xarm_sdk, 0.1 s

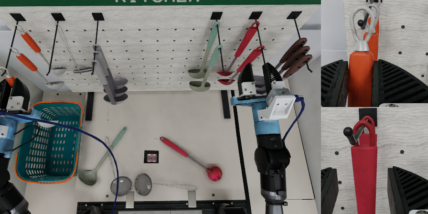R 431 -278 510, 100 2 9, 2 -100 -2, 40. L 391 383 515, 100 4 -6, 4 -100 2, 18. Camera 148 4 1021, 32 -2 -95, -2 -100 1
right.set_servo_cartesian([430.7, -277.9, 509.5, -11.2, -84.6, -167.6])
right.set_gripper_position(356)
left.set_servo_cartesian([391.3, 383.3, 514.6, 162.3, -86.1, 20.1])
left.set_gripper_position(163)

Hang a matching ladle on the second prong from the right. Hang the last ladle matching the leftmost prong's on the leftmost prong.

right.set_servo_cartesian([417.9, -277.2, 502.3, -14.2, -85.9, -164.6])
right.set_gripper_position(366)
left.set_servo_cartesian([396.5, 383.1, 511.7, 166.7, -85.7, 15.3])
left.set_gripper_position(0)
